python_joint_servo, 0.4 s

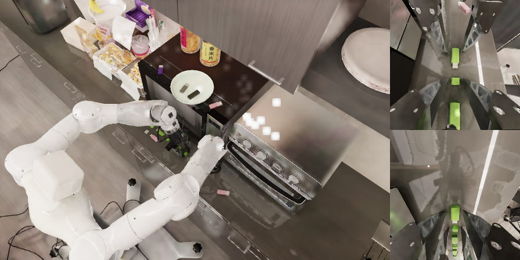R joints 19 -74 -60 -60 -106 -3 -54, 530 -116 14, -1 31 -95, -100 -3 0, 33. L joints 11 -73 -1 -57 -33 31 -59, 527 -44 11, 2 -49 -87, -100 -3 0, 32. Camera 123 -486 1242, 37 35 -86, 69 -72 0
right.servo_j([0.330, -1.284, -1.046, -1.046, -1.859, -0.057, -0.944])
right.gripper.move(0.033)
left.servo_j([0.193, -1.276, -0.023, -0.986, -0.578, 0.543, -1.035])
left.gripper.move(0.032)

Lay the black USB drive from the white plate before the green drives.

right.servo_j([0.384, -1.260, -1.046, -1.088, -1.849, -0.085, -0.956])
left.servo_j([0.170, -1.238, -0.028, -1.033, -0.582, 0.563, -1.052])
left.gripper.move(0.033)
